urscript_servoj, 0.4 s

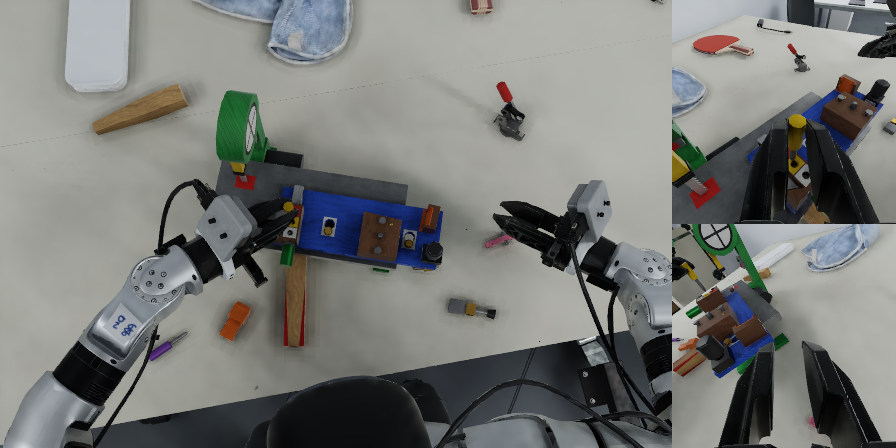R joints 14 -76 -4 5 84 1 55, 260 -245 111, 68 71 -20, 61 -69 -38, 17. L joints -58 68 -47 -17 -69 13 -21, 309 17 156, 39 -89 -26, -92 -40 -1, 11. Camera 81 8 926, 25 -5 -97, -21 -98 0
servoj([0.2384, -1.3263, -0.0713, 0.0881, 1.4672, 0.0220, 0.9656]) # right
rq_move(203) # right
servoj([-1.0117, 1.1953, -0.8172, -0.2951, -1.2092, 0.2281, -0.3654]) # left
rq_move(222) # left

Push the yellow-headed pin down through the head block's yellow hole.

rq_move(200) # right
servoj([-1.0049, 1.1968, -0.8256, -0.2968, -1.2062, 0.2264, -0.3660]) # left
rq_move(255) # left
